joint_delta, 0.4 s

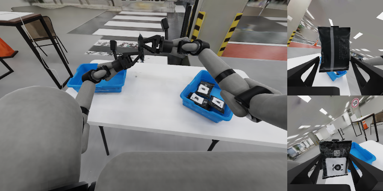R joints -39 17 -20 -83 57 37 -58, 607 64 283, 4 99 10, 88 1 -48, 70. L joints -12 22 1 -98 60 35 -65, 585 78 241, 21 -90 39, -88 0 48, 89. Torso joints 520. Base. Camera 63 59 501, 70 0 -72, 0 -100 1

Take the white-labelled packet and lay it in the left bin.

R500500500500500500498490 L495489493500497499511471 B500500500
